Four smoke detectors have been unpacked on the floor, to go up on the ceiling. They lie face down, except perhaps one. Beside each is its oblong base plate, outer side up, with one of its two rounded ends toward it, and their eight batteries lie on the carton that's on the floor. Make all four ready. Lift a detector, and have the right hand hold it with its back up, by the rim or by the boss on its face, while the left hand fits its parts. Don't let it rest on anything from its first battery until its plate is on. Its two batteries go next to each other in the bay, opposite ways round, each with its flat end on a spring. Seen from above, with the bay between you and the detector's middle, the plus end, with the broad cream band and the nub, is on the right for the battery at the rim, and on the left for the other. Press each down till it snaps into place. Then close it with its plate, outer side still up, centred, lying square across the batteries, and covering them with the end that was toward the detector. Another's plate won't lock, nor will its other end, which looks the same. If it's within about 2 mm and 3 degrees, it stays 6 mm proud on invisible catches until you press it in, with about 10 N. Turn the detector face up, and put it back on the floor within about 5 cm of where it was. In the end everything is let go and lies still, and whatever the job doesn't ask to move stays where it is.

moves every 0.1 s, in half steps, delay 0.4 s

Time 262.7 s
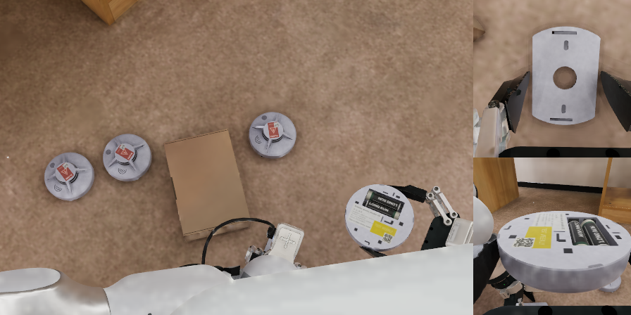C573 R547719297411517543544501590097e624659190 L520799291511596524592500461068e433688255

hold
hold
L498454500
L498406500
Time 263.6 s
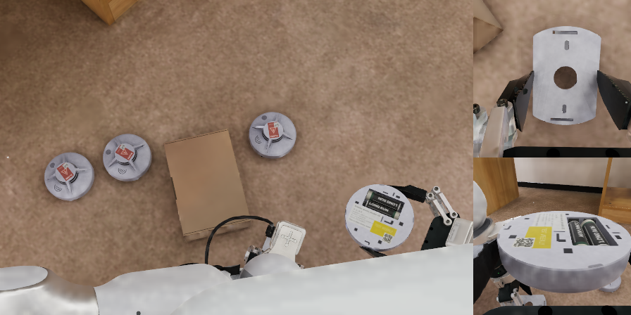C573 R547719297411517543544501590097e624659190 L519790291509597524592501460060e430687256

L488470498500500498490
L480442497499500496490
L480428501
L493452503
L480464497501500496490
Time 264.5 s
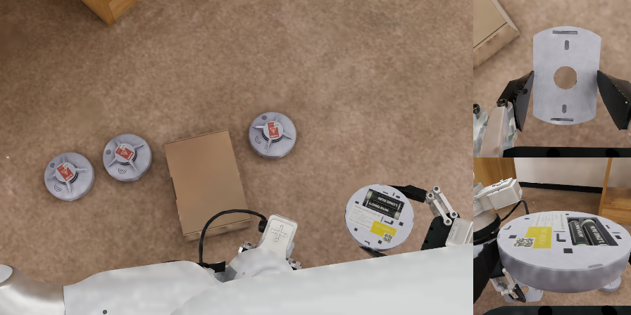C573 R547719297411517543544501590097e623659190 L515777289512597523592499460060e421682255

R457534514500498500490 L488438496501500496490
R443540514 L486424502
R462526513 L493448503e482472515
R462526511500498502490 L500448502501498496490e485470520
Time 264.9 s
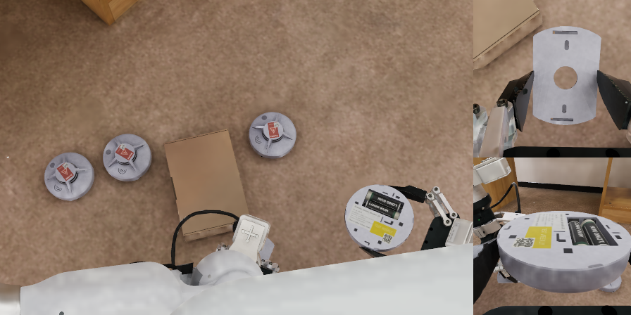C573 R546719297411517543544500590097e622661190 L506770288513596523592497461060e411675255

R456536514 L494436499
R445540516500496500490 L498424502501500496490
R460526510 L501446504
R459522514 L499448504
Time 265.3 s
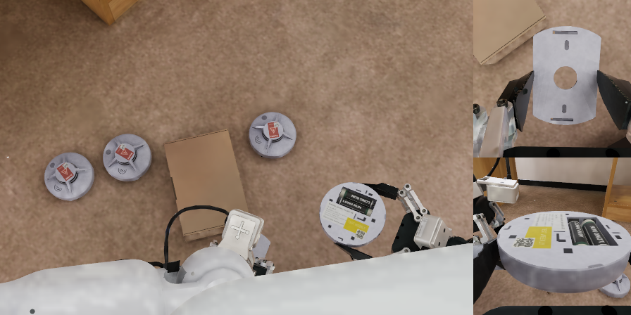C573 R538726300411517542543500590097e618668193 L504758287514596523592496462060e406670256

R449530515 L496436501500498498490e484462524
R439532517500496502490 L497422506501498494490e481450530
R458520512 L497448504
R455516516 L494450511
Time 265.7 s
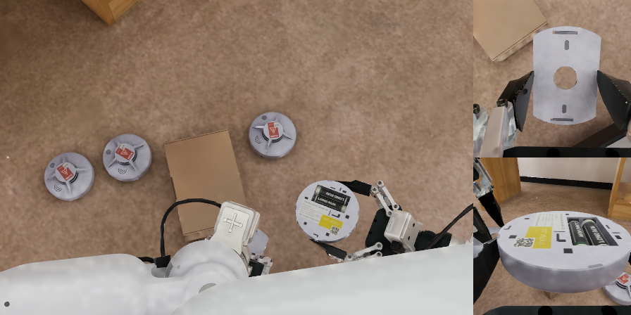C573 R530733302410518541541500591097e614675198 L503746287515596522592494462060e403665258

R443522518 L491438521
R430522522500496502490 L489428533503500496490e480436527
R455512516 L495456521e486442526
R457506518 L488484541502498498490
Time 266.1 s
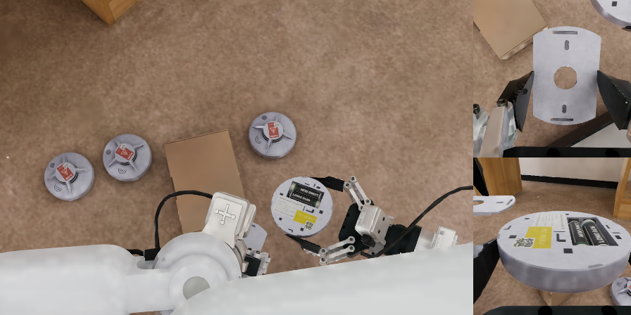C573 R521738305410518539540500592097e608681202 L502735287517596522593492463060e400658261

R442512520 L486498555
R428510524500496502490 L476496577500496498490
R453504515 L484496550e490460511
R455504518 L484510550e494464513
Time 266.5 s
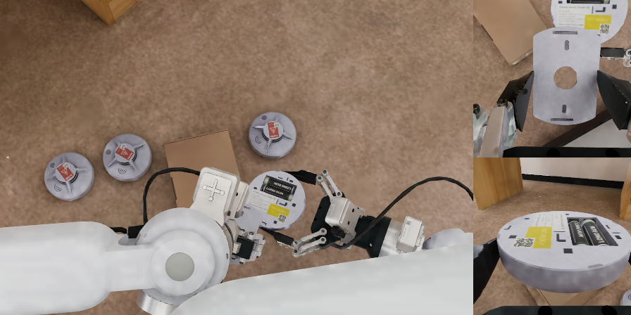C573 R511742309409518538539500592097e602687207 L500725292519596522592491463060e397649265

R442510520500498500490 L488526557500500498490
R432506522e475520543 L484530566
R451502517500496502490e490512537 L487520547
R477502503 L496524526500498498490e504486515
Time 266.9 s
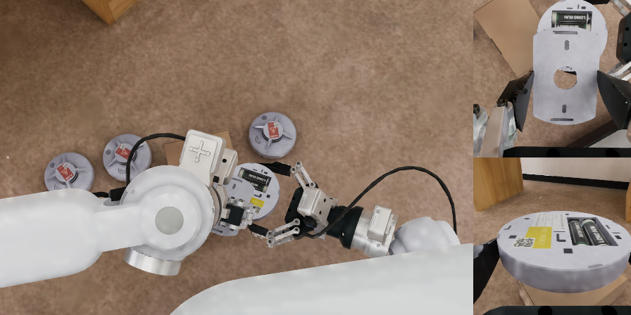C573 R501744312409517537537500593097e597691211 L497724302520596522593489464060e395643266

R494500501 L504530515e508486517
R496500497 L498534512
R496500497 L501526510
R496500497e515496508 L503520509
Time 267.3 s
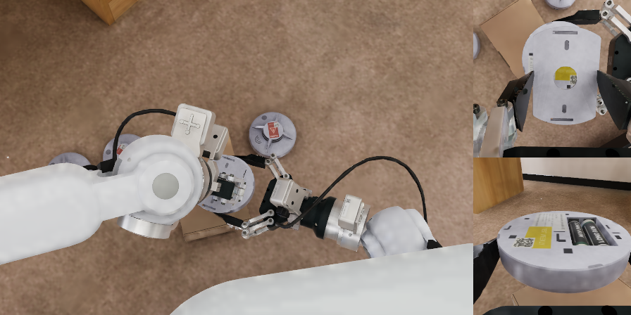C573 R491746316408517536536500593097e593694217 L494729312520596521593488465060e395642267

R496498499e517496511 L505516505e508490513
L503514505e508486515
L501514506
L503514509
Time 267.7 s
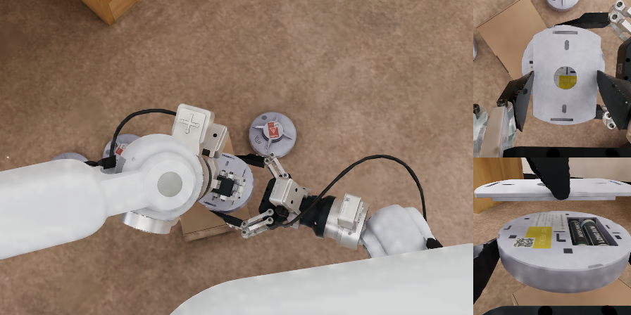C573 R491746316408517535536500593097e594694218 L494735314521595522593488465060e396641269

L505512507
L504508503
L502502500e501490506
L504500501e501488506
